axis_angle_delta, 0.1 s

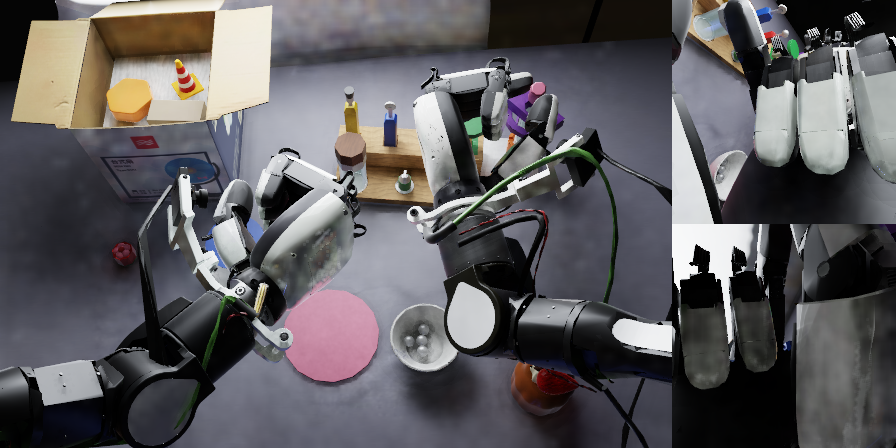R 577 -152 145, 64 -61 -46, -75 -64 -18, 11, tips 40 89 66, 43 52 70, 22 73 5, 37 71 -9, 48 71 -25. L 485 109 143, 58 22 -78, 40 -92 4, 23, tips 45 -96 69, 44 -46 72, 22 -72 11, 34 -72 -3, 47 -70 -18. Camera 136 -7 712, 47 7 -88, 1 -100 -8

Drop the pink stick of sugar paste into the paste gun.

right position: 0.0 -0.1 -0.3; rotation: 0.69 -0.61 0.38 1.5; gripper: 0.8; thumb: 0.0 0.1 0.0; index: 0.0 0.0 0.0; little: 0.0 0.0 0.0
left position: 0.0 0.0 0.0; rotation: 0.46 -0.89 0.01 0.1; gripper: 2.9; thumb: 0.0 0.1 0.0; index: 0.0 0.0 0.0; ring: 0.0 0.0 0.0
